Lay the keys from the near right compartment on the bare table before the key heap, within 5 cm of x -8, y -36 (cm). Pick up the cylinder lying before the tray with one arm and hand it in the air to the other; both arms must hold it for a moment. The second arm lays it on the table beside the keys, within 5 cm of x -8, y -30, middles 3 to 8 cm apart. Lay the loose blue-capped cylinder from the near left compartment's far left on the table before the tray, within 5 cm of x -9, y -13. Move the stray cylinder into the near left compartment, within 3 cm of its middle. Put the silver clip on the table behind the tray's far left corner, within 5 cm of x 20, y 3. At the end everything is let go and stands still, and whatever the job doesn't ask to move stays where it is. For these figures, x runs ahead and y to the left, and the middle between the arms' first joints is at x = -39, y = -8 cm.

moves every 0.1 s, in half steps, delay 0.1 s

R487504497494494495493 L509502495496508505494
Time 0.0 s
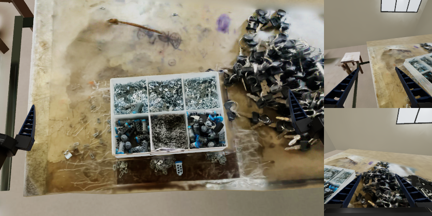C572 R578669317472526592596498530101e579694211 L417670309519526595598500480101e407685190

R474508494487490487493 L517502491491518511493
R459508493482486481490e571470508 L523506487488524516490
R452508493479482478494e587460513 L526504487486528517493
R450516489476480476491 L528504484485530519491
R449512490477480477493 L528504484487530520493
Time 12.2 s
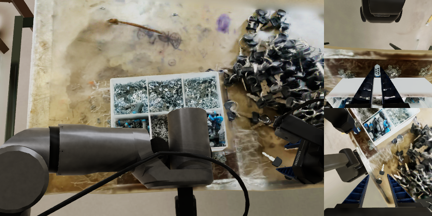C572 R564684280468594506545510589053e620607221 L508706277500600500400500492015e449612264

L500500500500500500486
L500500500500500500486
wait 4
R489496501502496507500 L500474500
R476494504504490514500 L502446501500500497490
R468494505507488521500 L508432506503500487490
R463494504507486526500 L513436506503500480490
R463492504508484529500 L522452507502500471490
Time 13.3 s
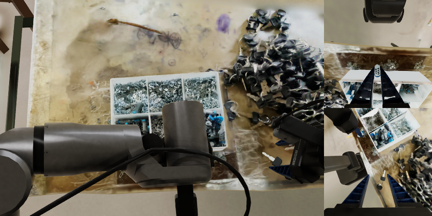C572 R556682281453588507534510593053e620608221 L510695278508600501401508491015e443609262

R462492506508484529500 L527462508503500464490
R462494506506486528500 L524470509503500461490
R461496504506486528500 L524472509503500461490e427530493
R461494504506484528500 L525474510503500461490e431538491
R462494503506484528500 L527474508501500460490
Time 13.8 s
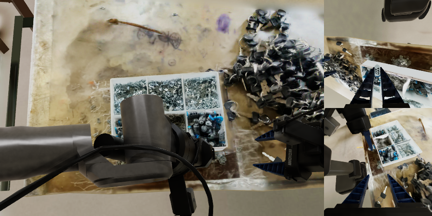C572 R546679282431572504516509598053e620609222 L517687281541591504409541492015e428611260

R462496506506484528500 L525474507503500461490
R463498504506484528500 L524474509504500463490
R479500501502490517500 L513484503503500477490
R482502501500492513500 L509488502501500483490
R476498501503490515500 L513484503501500480490
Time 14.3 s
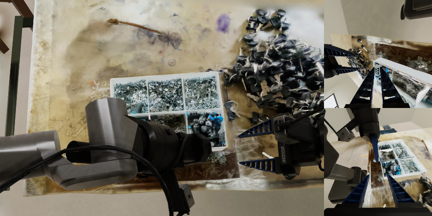C572 R538677283417556499502505600053e619612228 L523682283563577506423564494015e417619257

R476498501503492515500 L512486504499500482490
R484498500503494510500 L507490501500500487490
R487500500501494508500 L502494501501500493490
R487498500503494510500
R489500501501496508500
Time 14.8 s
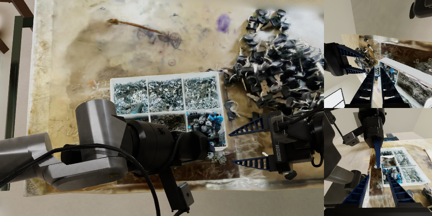C572 R533676284412547495495502600053e618614232 L524680284571571506430571494015e413622256

R489500501501496508500
R486498502501494508500
R489500501502494507500
R494500501
hold
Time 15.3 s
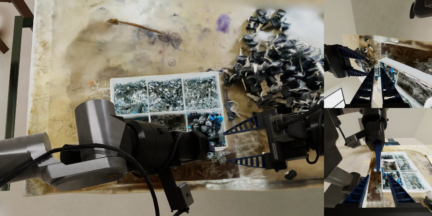C572 R531675284410542492491500600053e617616235 L524680284571570506430571494015e413622256

hold
hold
R487506497
R474510497
R469512494
R475510496
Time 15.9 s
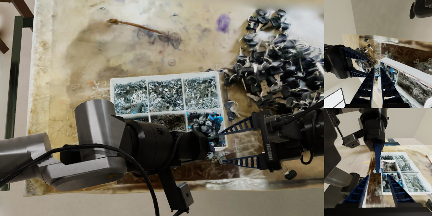C572 R527677284410542492491500600053e616617236 L524680283571570506430571494015e413622256

R480508497
R482508496
R487506497
R488506498
R488506498
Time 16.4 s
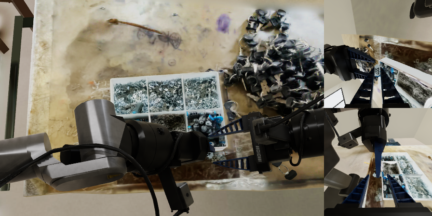C572 R524678284410542492491500600053e616617238 L524680283571570506430571494015e413622256

R487506497
R488504496
R492502497
hold
R500502500500500500460
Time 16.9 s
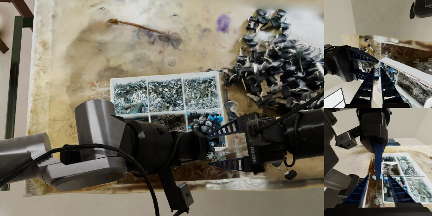C572 R522679283410542492491500600053e615618238 L524680283571570506430571494015e413622256

R500502500500500500460
R500502500500500500460
R498500499500500500470
R498500499500500500470
R498500499498500499470
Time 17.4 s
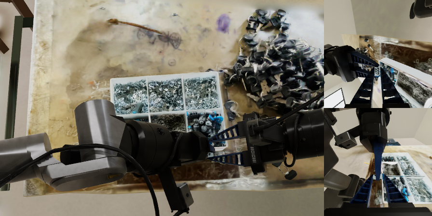C572 R522679283410542492491500600031e615618238 L524680283571570506430571494015e413622256

hold
hold
hold
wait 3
L502500501500500500517
L502500501500500500517
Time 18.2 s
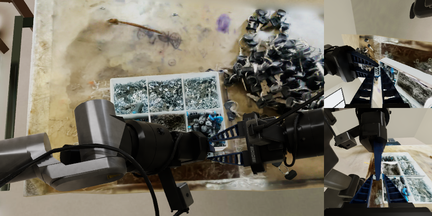C572 R522679283410542492491500600031e615618239 L524680283571570506430571494017e413622256

L500500500500500500514
hold
hold
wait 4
L481482498500500503500
L461464497502502504500
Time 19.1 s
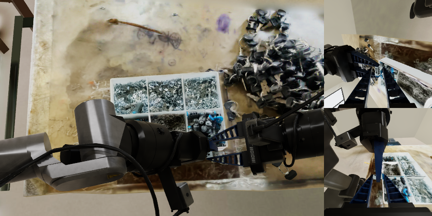C572 R521679283410542492491501600031e615617238 L523679283571571506430571494030e412621255

R512506497502500491490 L448466504504506511500
R524512496502500481490 L447478506505510517500
R533516493504500473490 L450494514507516523500
R539518493505500468490 L455506518510518529500
R542516492505498465490 L461514517509520530500
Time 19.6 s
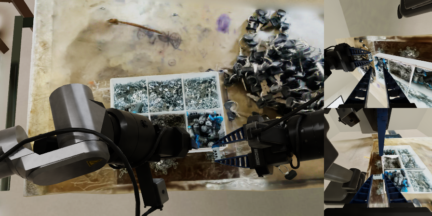C572 R528683282419559493492501600031e616614236 L510674285559581503419558507030e411616253

R542516492506498464490 L462518516511522532500e528494517
R543516491506498464490 L462518516511520532500
R542516490505498465490 L462516516509520530500
R540516491505498465490 L461516517509520530500
R542518490505498465490 L461518517509522533500
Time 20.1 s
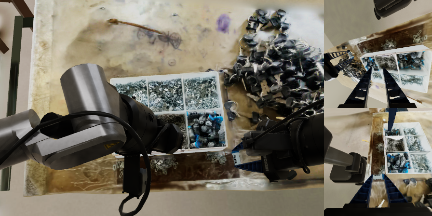C572 R540689280443582495492501600031e616609233 L500679289535594502410533528030e418613257

R542518490505498465490 L461518517509522533500
R542518490503498464490e498502506 L459518516511520532500
R535528492502498468490e496508512 L458518518511520532496
R527538491502498476490 L459518516509522533500e534464502
R520548491501498483490 L459518516509520533500e537460499
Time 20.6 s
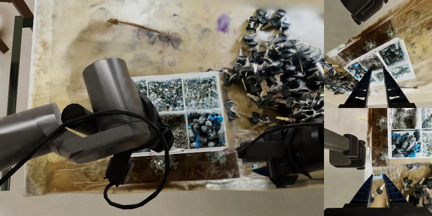C572 R551695278469595498493500600031e615609234 L490683293508599507412504548028e425610259

R512548492502498488490 L463514517510518529500
R506536492499498494490 L474510510507512521500
R501526493 L475508508505512519500
R500522497 L473510509507514521500e522476497
R500520497 L474510507505512519500e522474495
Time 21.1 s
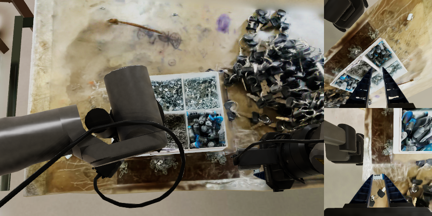C572 R553704278474596498492500600031e614610237 L483686297490598515421484559027e431604259

R500514497 L482506506504508514500
R498508499498500499520 L488506506503506510500
R500504500498500499520 L486506504503506510500
R501504498500500500517e503510500 L485506503503506510500
Re504510498 L486506502501506511500
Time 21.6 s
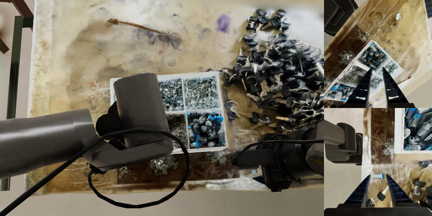C572 R553705278474597498492500600049e614611238 L480687299483597519426475563027e434601259

L486506502503506512500e517486498
L486504504504506511500e515484497
L493502502501504506500
hold
hold
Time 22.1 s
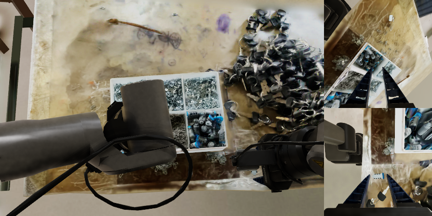C572 R553705277474597498492500600049e615611237 L478688299478595521431469565027e436600258

hold
hold
R507474501 L492518501497502498500
R514450501 L485534503495504493500
R524436509 L483544505495502493500
R534434512 L486546504
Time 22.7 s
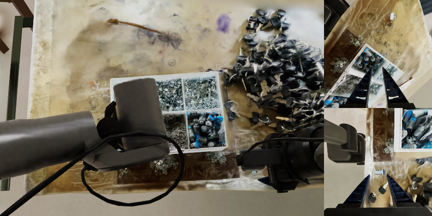C572 R556698277474597497491501600049e616610234 L476693300481596519431473567027e434603259

R531446512 L489538504
R533448513 L493530502
R537452511 L498524503
R537456514 L498520503
R525470510 L498514503
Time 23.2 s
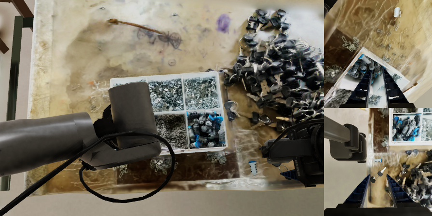C572 R565686279474597497492501600049e618607227 L474700301481596518431474567027e433606260

R519474508 L499506502
R518478507
R518480507
R513484506
R511486506
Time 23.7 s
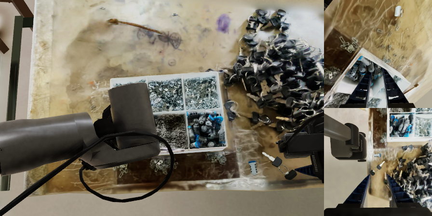C572 R570681280474597498492500600049e619607225 L474701301481596518431474567027e433607260

R509488505
R508488503
R508490503
R508490503
R506490502
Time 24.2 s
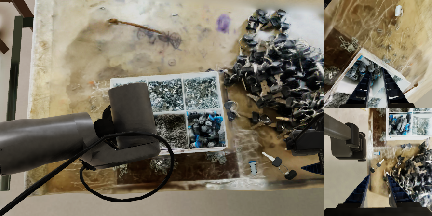C572 R572679281474597498492500600049e619607224 L474701301481596518431474567027e433607260

R502494504 L500500500498502499473
R500496503 L500500500498502499473
L500500500500500500486
L500498500500500500488
L501498498500500500488
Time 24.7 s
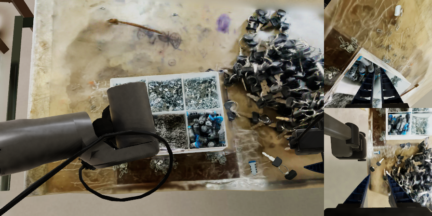C572 R573678281474597498492500600049e619606224 L474701301482597518431474568013e433607260

L501500498500500500488
hold
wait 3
L508470493
L513444487
L530432478498500499490
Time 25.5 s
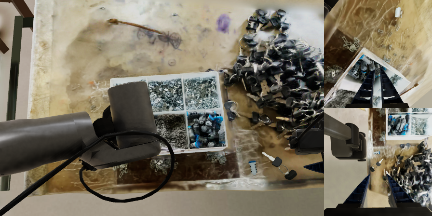C572 R573678281474597498492500600049e619606224 L476696300482597518431475567013e433605260

L543440468495500496490
L557460461493502492490
L560478461492502491490
L551488464492500494490
L551494464492500494490
